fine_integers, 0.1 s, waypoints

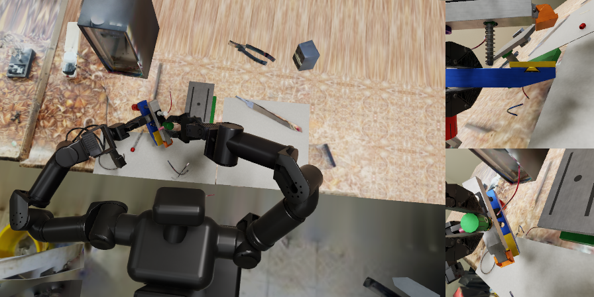R 391 103 225, 22 70 -67, -91 -9 -40, 29. L 447 215 134, 67 -63 -39, 21 67 -72, 26. Camera -20 -146 1445, 28 3 -96, 13 -99 0
39124,10333,22547,-18557,14200,3514,2929,44706,21539,13414,-1468,21299,-10363,2600

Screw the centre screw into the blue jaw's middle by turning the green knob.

39251,10494,22128,-18511,14259,3425,0,44763,21504,13376,-1486,21277,-10372,0
